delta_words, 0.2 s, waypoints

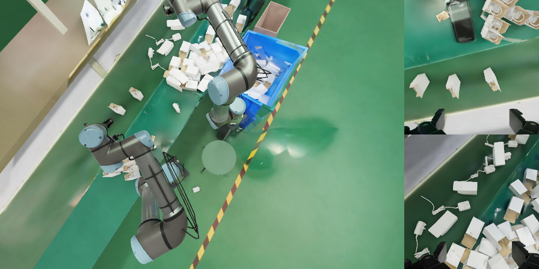R -138 906 916, -4 91 41, 99 -3 15, 88. L -507 929 243, -36 87 33, -70 -1 -71, 88. Camera 1349, 0 98 22, 100 0 0

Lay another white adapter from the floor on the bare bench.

R up 2 tipaway 0 close 1 L right 16 down 22 away 20 tipnear 2 cw 3 tipright 1
